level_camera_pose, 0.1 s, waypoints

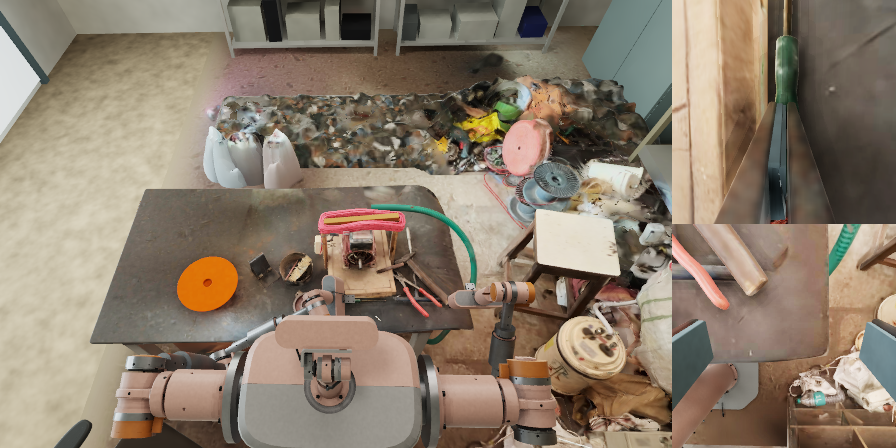R 382 1231 523, 0 96 30, 100 1 -1, 78. L -3 1314 577, 34 88 33, 2 35 -94, 0. Camera 1345, -2 82 57, 100 3 0
R596808381500596530600501499078 L499828394534588533502535406000

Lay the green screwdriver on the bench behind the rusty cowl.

R596808381500596529600501499078 L499829390534588532502534406000
